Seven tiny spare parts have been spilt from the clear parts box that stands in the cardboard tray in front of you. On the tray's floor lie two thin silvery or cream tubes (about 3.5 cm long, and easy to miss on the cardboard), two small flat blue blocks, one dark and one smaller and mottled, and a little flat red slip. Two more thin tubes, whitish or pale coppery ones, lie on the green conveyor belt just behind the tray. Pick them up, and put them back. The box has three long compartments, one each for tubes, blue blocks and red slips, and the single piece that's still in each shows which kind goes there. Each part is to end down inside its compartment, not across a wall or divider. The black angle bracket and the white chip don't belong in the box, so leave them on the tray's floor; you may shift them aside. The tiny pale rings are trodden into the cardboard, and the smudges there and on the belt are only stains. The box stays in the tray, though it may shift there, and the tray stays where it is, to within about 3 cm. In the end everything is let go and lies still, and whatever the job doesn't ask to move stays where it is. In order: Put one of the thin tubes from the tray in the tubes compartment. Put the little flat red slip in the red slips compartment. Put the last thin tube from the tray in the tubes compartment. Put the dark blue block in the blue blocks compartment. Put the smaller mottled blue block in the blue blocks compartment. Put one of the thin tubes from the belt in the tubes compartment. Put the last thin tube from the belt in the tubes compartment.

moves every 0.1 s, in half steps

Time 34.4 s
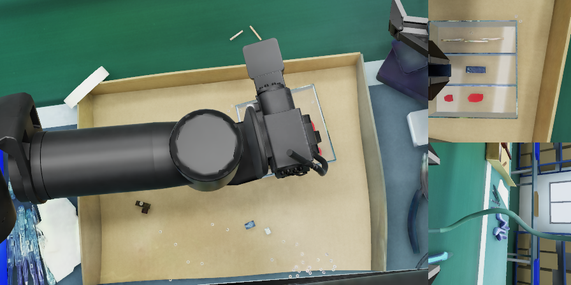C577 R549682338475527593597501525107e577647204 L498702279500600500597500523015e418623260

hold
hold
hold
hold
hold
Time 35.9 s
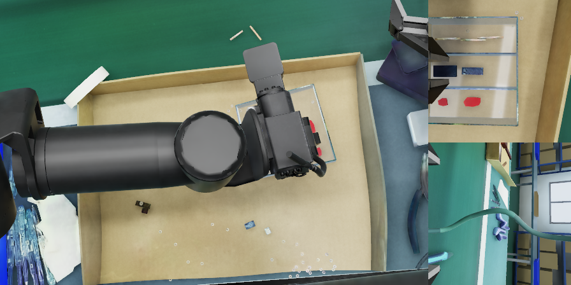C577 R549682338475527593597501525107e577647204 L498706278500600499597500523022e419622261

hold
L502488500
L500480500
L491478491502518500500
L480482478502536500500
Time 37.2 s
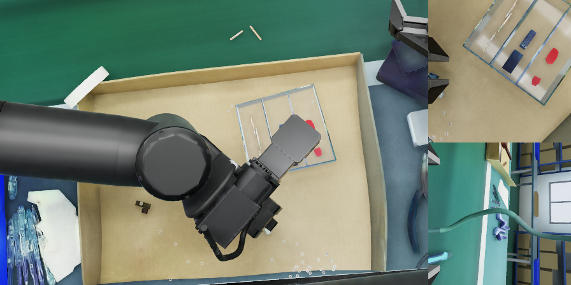C577 R549682338475527593597501525107e577647204 L484702258500600500570500429022e413606268

L468502457500558500500e498492502
L470504461498550502500
L478506474500536502500
L486508483500524500500
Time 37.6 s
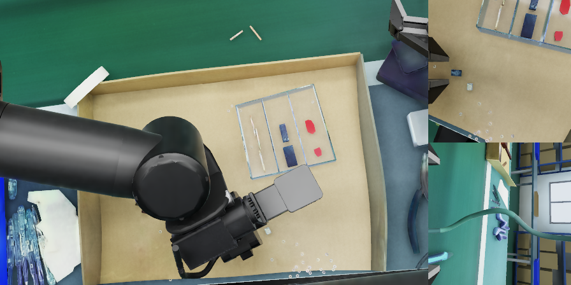C577 R549682338475527593597501525107e577647204 L479703251500600500544500410022e413605269

L493506489500512500500
L496502496
hold
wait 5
L508514505
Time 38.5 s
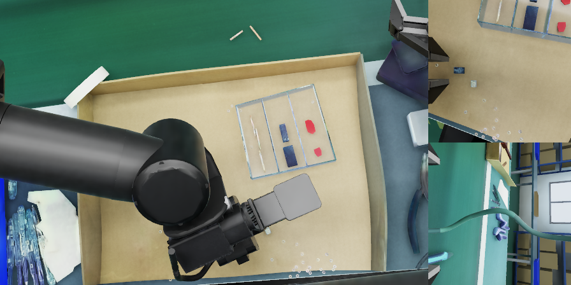C577 R549682338475527593597501525107e577647204 L478704250500600500540500409022e414606269

L515530507500502500500
L514536505500504500500
L510534501
L504524498
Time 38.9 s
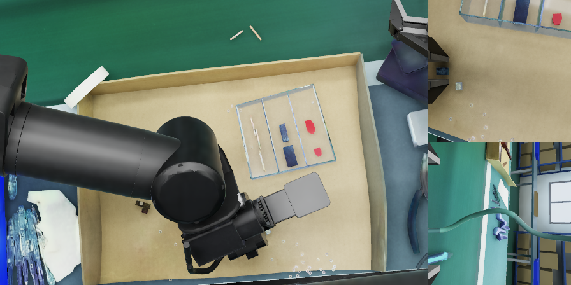C577 R549682338475527593597501525107e577647204 L481709252500600500538500408022e417608270

L500514498
L498508498498500500493
L500504498498500500493
L500502500500500500489
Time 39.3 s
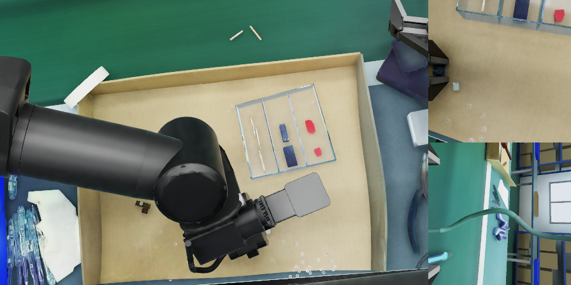C577 R549682338475527593597501525107e577647204 L481711251500600500538500408014e418609269

L500502500500500500492
L498502498500500502488
L498500498500500502491
L498496498500500500493
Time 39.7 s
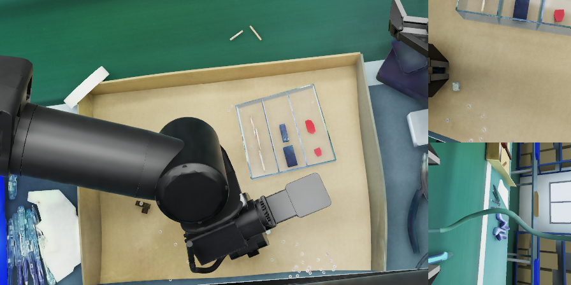C577 R549682338475527593597501525107e577647204 L481711251500600500538500408009e418609270

L500490498500500500493
L500478500500500500493
L502466504
L501464508
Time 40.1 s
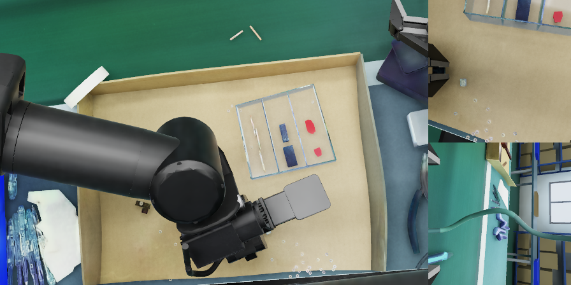C577 R549682338475527593597501525107e577647204 L481707250500600499538499408009e417607270

L501466506
L501480506
L503492506
L502498504
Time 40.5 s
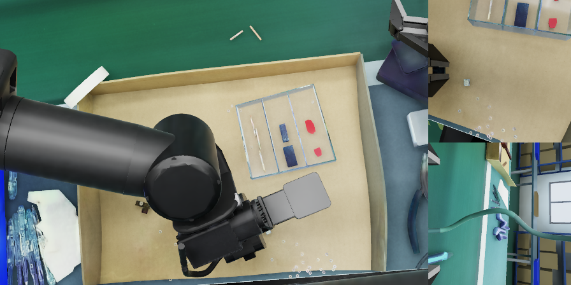C577 R549682338475527593597501525107e577647204 L481703251500600500538500408009e416605271

L502498504
L502498504
L502498504
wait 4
L508494525
L515488550
L527490591
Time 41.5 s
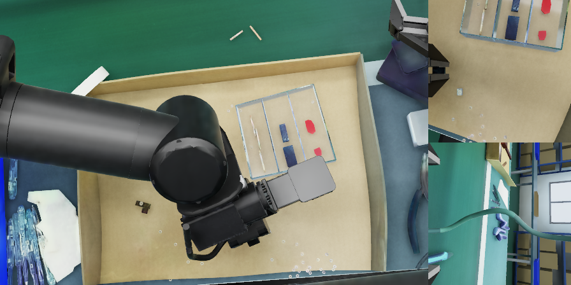C577 R549682338475527593597501525107e577647204 L483702258500600499538499408009e419603273

L531494613
L536496628
L536498628502496500493
L531500615e547500515
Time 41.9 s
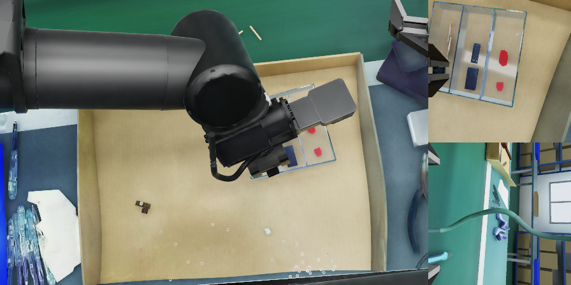C577 R549682338475527593597501525107e577647204 L490702282500600499539499408009e429598279

L526500605e545508510
L524504569
L518504546
L506504521
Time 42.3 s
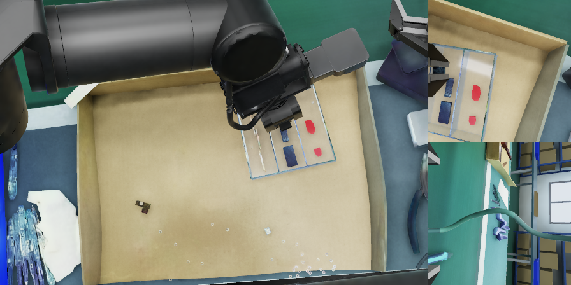C577 R549682338475527593597501525107e577647204 L494702295500600499540499408009e436599280

L499502508
hold
hold
L500514500
